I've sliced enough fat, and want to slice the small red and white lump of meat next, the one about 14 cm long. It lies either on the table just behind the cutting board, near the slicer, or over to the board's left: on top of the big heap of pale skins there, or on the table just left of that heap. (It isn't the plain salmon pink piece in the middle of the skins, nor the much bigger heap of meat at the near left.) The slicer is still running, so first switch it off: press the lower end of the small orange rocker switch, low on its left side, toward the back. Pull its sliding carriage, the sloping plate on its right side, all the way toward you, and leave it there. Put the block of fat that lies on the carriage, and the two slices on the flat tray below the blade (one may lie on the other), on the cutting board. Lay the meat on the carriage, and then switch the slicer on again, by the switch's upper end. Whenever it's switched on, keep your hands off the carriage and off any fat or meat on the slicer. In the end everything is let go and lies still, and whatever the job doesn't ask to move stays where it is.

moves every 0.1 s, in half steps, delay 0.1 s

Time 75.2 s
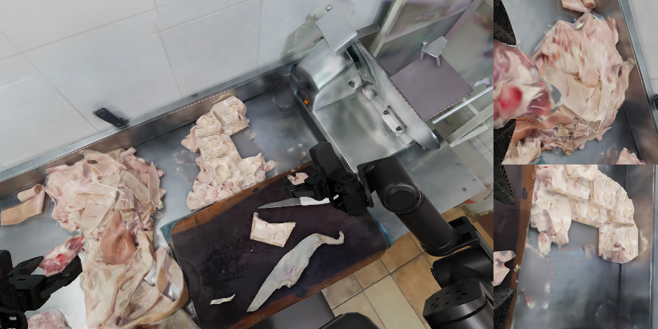C568 R535712329460575553583505555095e622677254 L380703266499579561600499502088e418659160

hold
hold
hold
L502500505e500502500
L512504518502504501490e500504504
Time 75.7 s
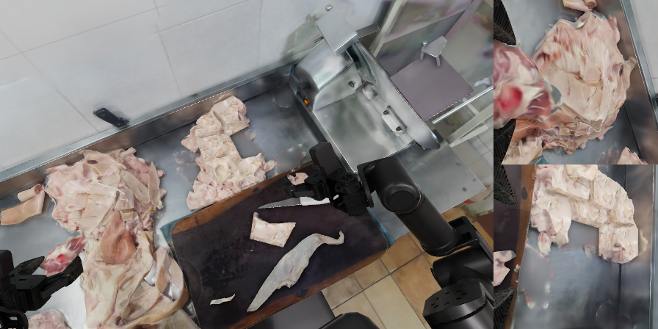C568 R535712329460575553583505555095e622677254 L380702266499579561600500502088e417658160

L529510534504508502490e501506509
L546516550506510502490e501508513
L564518564507512503490e501510518
L581518576510514502490e501510524
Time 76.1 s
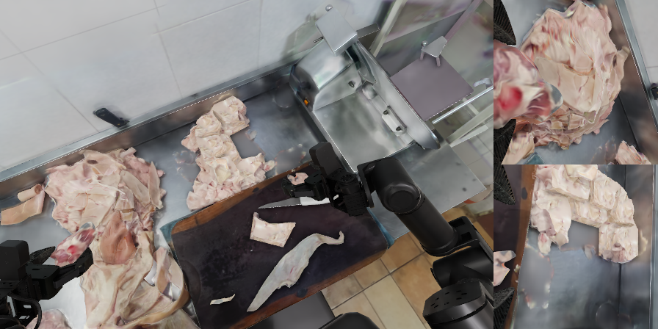C568 R535712329460575553583505555095e622677254 L387705275501577564600502496088e417659163

L597518583513516501490e501512529
L610518588513518501490e501512533
L626516588513518499490e501510538
L639510587516516498490e503510540
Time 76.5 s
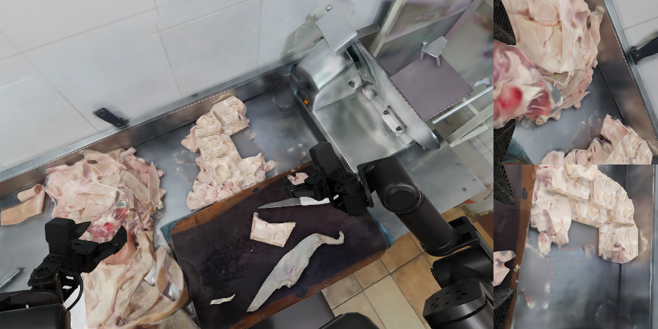C568 R535712329460575553583505555095e622677254 L406709291506571570599504487088e418661168

L647508580515514495490e502508542
L655508570514512493490e503506545
L653506559512508492490e502504546
L653510543508506491490e502502546
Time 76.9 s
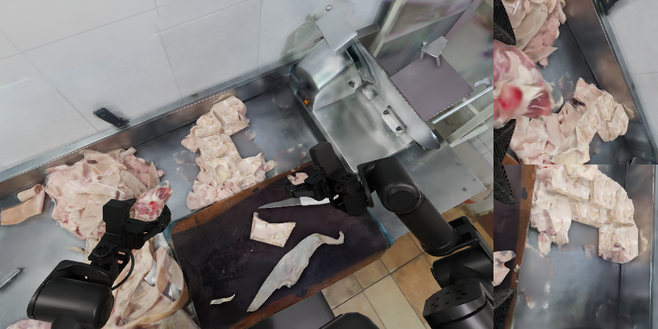C568 R535712329460575553583505555095e622677254 L435710307514563577598503480088e418663176

L645512527504504491490e502500546
L634518511501500492490e503496545
L622524500497498492490e504494543
L607534484492496492490e502492542
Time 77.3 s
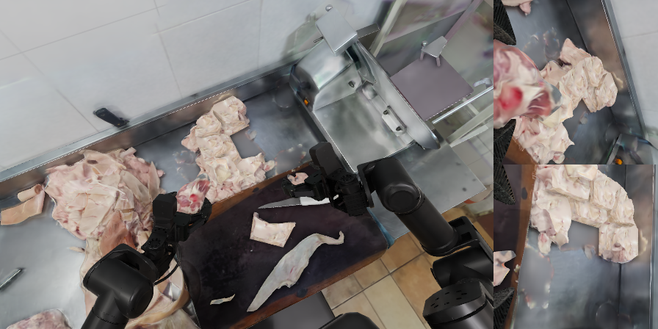C568 R535712329460575553583505555095e622677254 L465715311517560578598496482088e419662186

L589536475491492496490e501490539
L573544461486492498490e502490536
L559548453484492502490e501490533
L538548451483490504490e500488530
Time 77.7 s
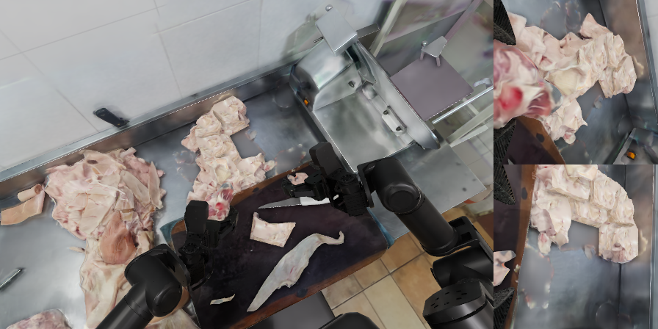C568 R535712329460575553583505555095e622677254 L478722306513566574599493489088e419661192

L526548448482490506490e502488527
L513544449483490508490e501488524
L510538452484492506490e500490520
L504530460487494505490e500492515
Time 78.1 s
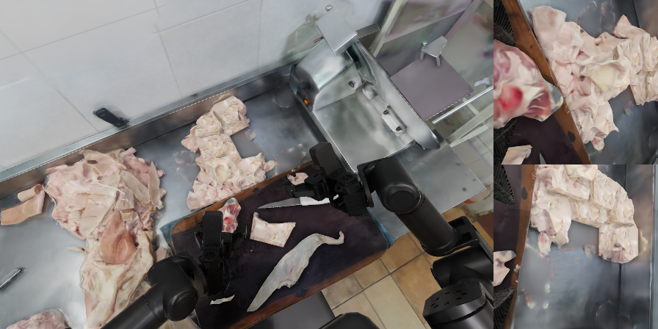C568 R535712329460575553583505555095e622677254 L482733294503576565600497499088e419658198

L499520471491494505490e500494511
L501512483494498504490e501496507
L503504493e500498504
hold
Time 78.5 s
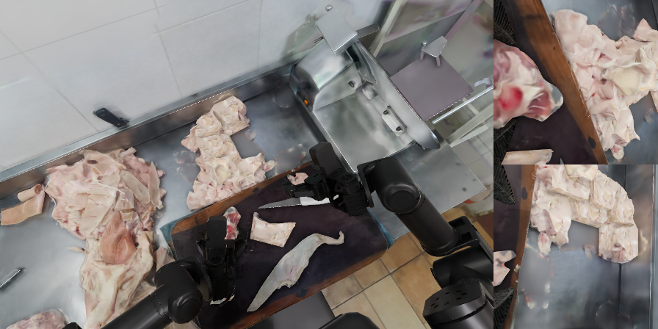C568 R535712329460575553583505555095e622677254 L481736290499579562600500502088e419658199

hold
hold
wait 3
L503500499500500500514
L503500499500500500508
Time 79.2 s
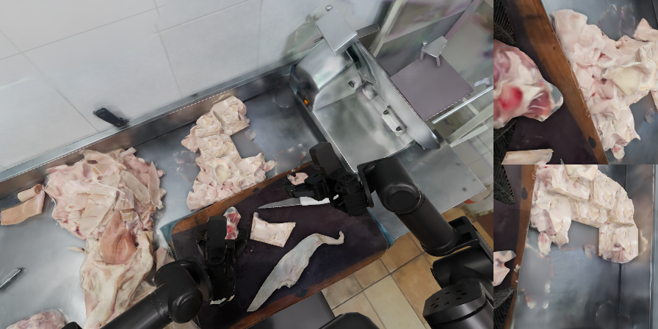C568 R535712329460575553583505555095e622677254 L481736290499579561600500502088e419657199

L503500499501500498507
hold
hold
hold
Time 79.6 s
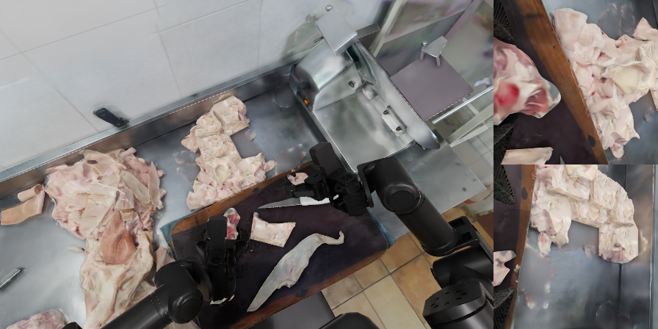C568 R535712329460575553583505555095e622677254 L482736290499579562600499502095e419657199

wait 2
L500456496
L499410491
L476392494506502501500
L455402489511504500500
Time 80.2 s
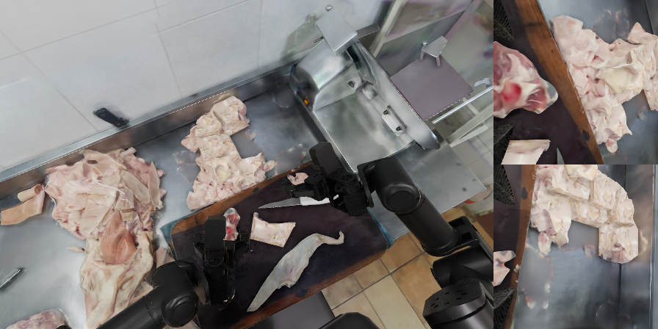C568 R535712329460575553583505555095e622677254 L481725288500579561600499502095e416653197

L431420479511506500500
L421428477511508500500
L411432475513506501500
L411432475514506502500
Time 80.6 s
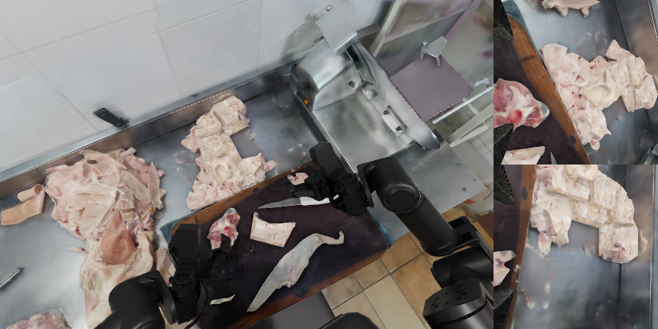C568 R535712329460575553583505555095e622677254 L468710283504575567600498496095e409640181

L410434472513506501500
L410432472513506501500
L409432474513506501500
L410434472513506501500
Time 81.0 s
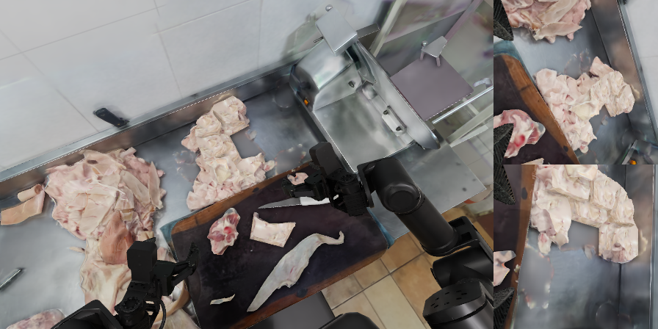C568 R535712329460575553583505555095e622677254 L451697277510568573599498489095e408628159

L407434474512504503500
L407434474512504503500
L441458486508502501500
L475486498
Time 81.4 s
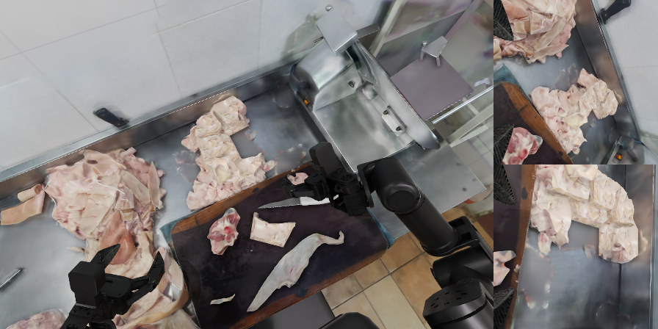C568 R535712329460575553583505555095e621677255 L433684271512562578599499485095e413619142

hold
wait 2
R478482486491510496500
R456464470480522491500
R432448467477524492500
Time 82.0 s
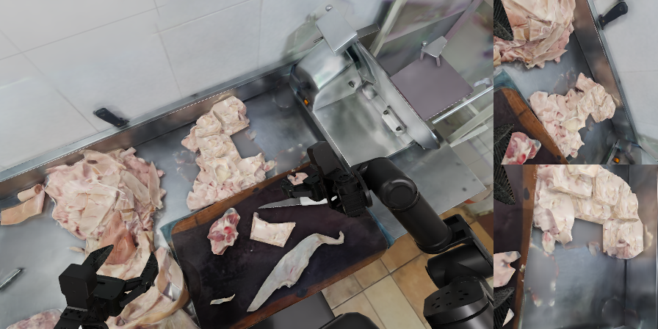C568 R533710326466579551587505550095e619676258 L433684271513562578599499484095e414618141

R433446467478524491500e498402627
R442448469481520490500
R464448478484524482500e500302648
R484462496493516486500e489364593
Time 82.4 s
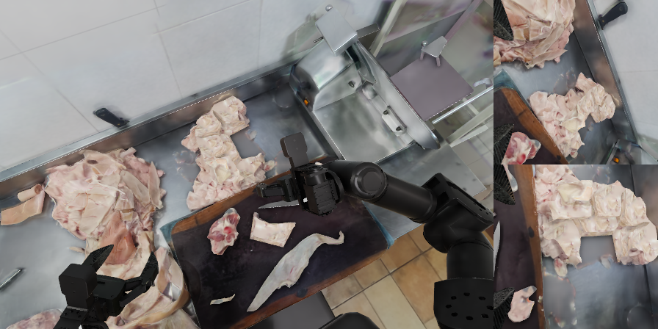C568 R518701316478590538594509532095e614660280 L433683271513562578599499484095e414619141

R503474512501510492500e493426543
R505486513
R501498503
hold
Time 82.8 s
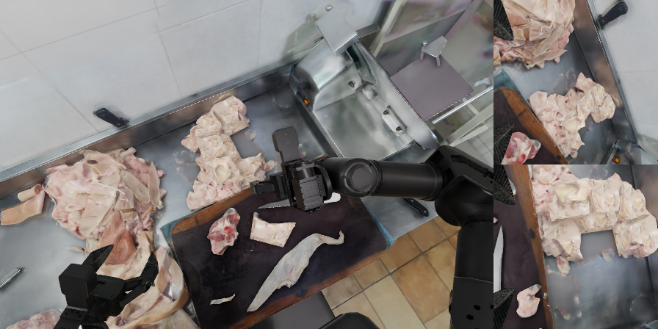C568 R518698317483590539596506528095e613648289 L433683271513562578599499484095e414619141

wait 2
R492504494497500501500e494500504
R464516476488502503500e474504511
R429532448478502506500e446508519
R399544425473504508500e420508525
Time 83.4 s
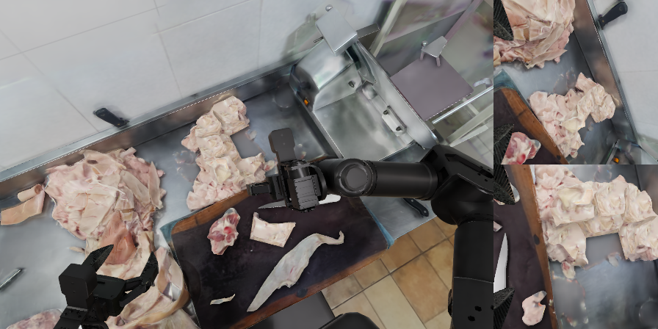C568 R513700314482592534596509526095e609648290 L433683271513562578599499484095e414619141

R387552408471504503500e400504527
R390558401473506497500e384494527
R399562405481508494500e378484522
R421564421490508487500e376474515
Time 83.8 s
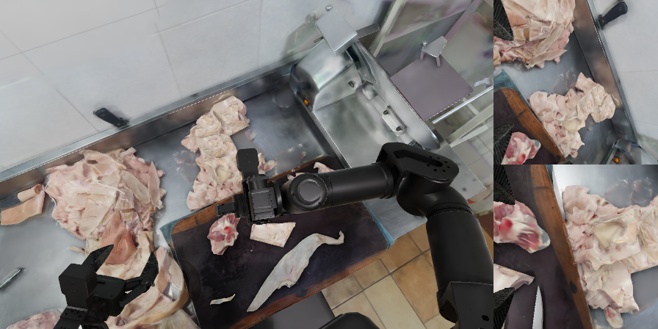C568 R490714293483598513598515515095e587647295 L433683271513562578599499484095e414619141

R444560443498510484500e380466506
R461554470507510483500e392462500
R477544492513510484500e409464494
R487530505515508489500e431470493
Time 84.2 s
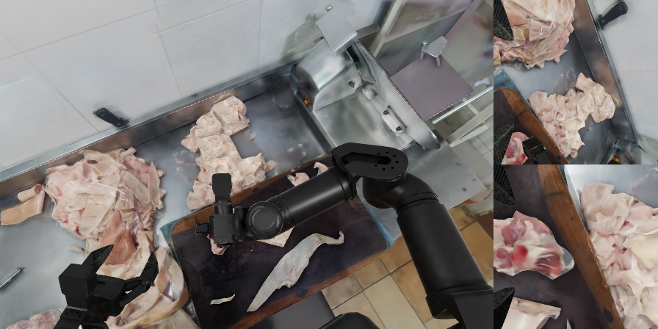C568 R482725286494599515600505507095e568642296 L433683271513562578599499484095e414619141

R492514508511504494500e459482494
R497504503e482492497
hold
hold
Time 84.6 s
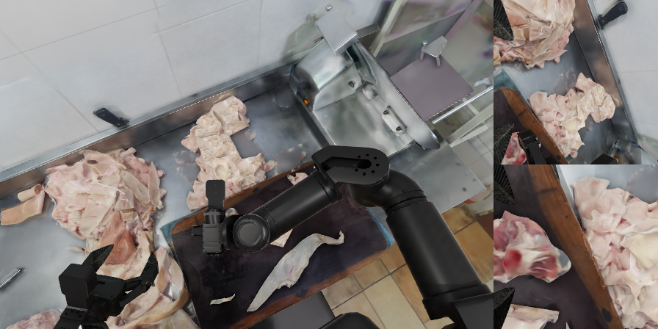C568 R481728287499598521600500504095e560639295 L433683271513562578599499484095e414619141

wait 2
R499524502e497510497
R499568508e492530488
R504580506e493538486
R507546499e497522492
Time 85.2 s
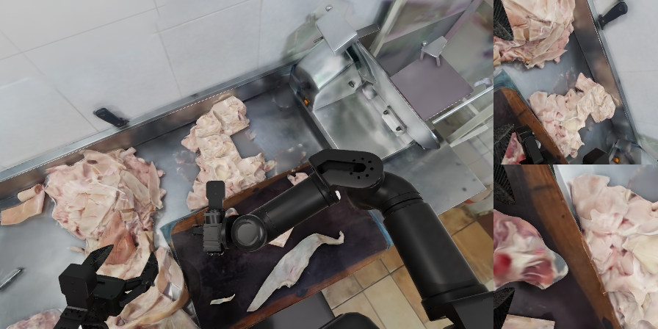C568 R480736289498598521600501503095e559641294 L433683271513562578599499484095e414619141

R502512496
hold
hold
hold
R498500499500500500460
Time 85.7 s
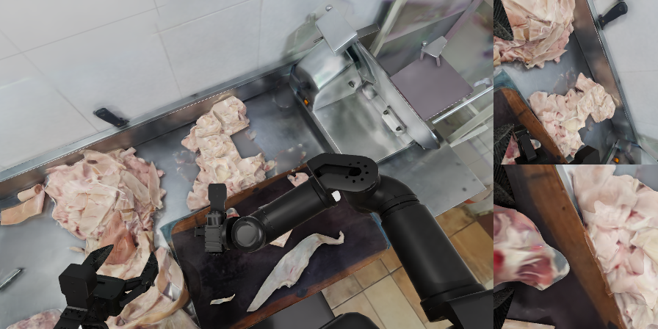C568 R481739288499598521600500503095e559644293 L433683271513562578599499484095e414619141

R498500499500500500460
R498500499500500500460
R502504501500500500460
R502504501500500500460
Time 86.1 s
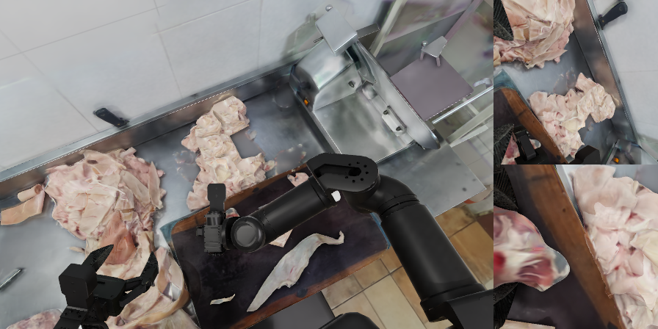C568 R481739288499598521600500504085e559644293 L433683271513562578599499484095e414619141

R502502501500500500460
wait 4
R503456503
R505410509
R507394544509502504490
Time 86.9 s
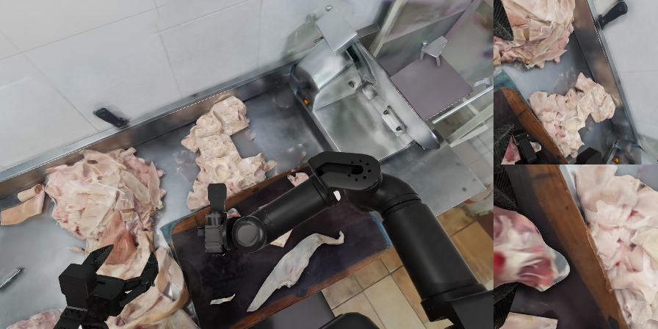C568 R482734288500598520600499504084e560641294 L433683271513562578599499484095e414619141

R520404576516502504490
R532418589517502501490e540420523
R532420594519502502490e540416519
R535420597521500502490
